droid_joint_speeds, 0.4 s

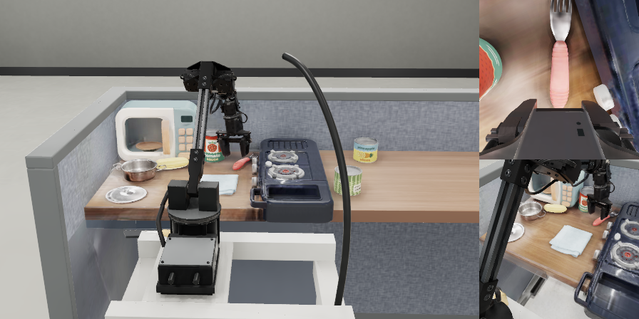R joints -5 42 -26 -7 74 20, 435 -59 47, -5 -12 -99, -41 -90 13, 42. Camera -903 -114 530, 94 3 -35, 3 -100 0

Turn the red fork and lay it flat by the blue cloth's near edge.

[0.00, 0.06, 0.00, 0.00, -0.06, 0.01, 0.18]
